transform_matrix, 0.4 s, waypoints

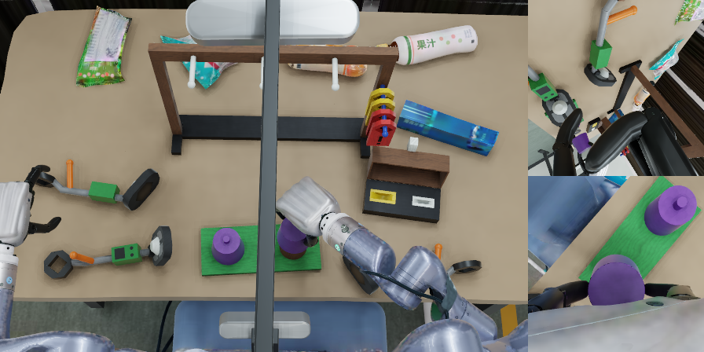R 292 -54 129, -17 18 -97, 73 68 0, 54, tips -13 85 139, -25 125 153, -27 73 96, -43 81 86, -57 79 69. L 331 388 176, 50 -64 -59, 83 15 54, 83, tips 27 69 141, 42 139 148, 37 72 86, 53 78 76, 67 77 62. Camera -72 0 1278, 38 0 -93, 1 -100 0
right matrix: -0.660 0.732 -0.170 0.292 0.709 0.682 0.181 -0.054 0.248 -0.001 -0.969 0.129; gripper: 0.054; thumb: -0.013 0.085 0.139; index: -0.025 0.125 0.153; middle: -0.027 0.073 0.096; ring: -0.043 0.081 0.086; little: -0.057 0.079 0.069
left matrix: 0.250 0.830 0.498 0.331 0.757 0.153 -0.635 0.388 -0.604 0.536 -0.590 0.176; gripper: 0.083; thumb: 0.027 0.069 0.141; index: 0.042 0.139 0.148; middle: 0.037 0.072 0.086; ring: 0.053 0.078 0.076; little: 0.067 0.077 0.062

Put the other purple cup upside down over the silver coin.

right matrix: -0.658 0.732 -0.178 0.292 0.705 0.681 0.197 -0.055 0.266 0.004 -0.964 0.093; gripper: 0.038; thumb: -0.013 0.084 0.139
left matrix: 0.250 0.831 0.497 0.331 0.757 0.152 -0.635 0.388 -0.604 0.536 -0.591 0.176; gripper: 0.087; index: 0.043 0.139 0.148
